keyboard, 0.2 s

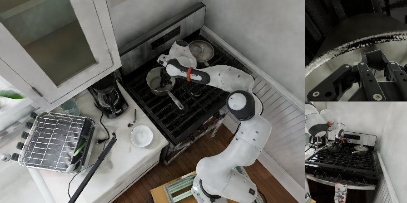R 70 1127 688, -26 95 -17, 32 -8 -94, 25. Camera 1198, 0 90 44, 100 0 0

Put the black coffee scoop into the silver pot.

> a1 x25
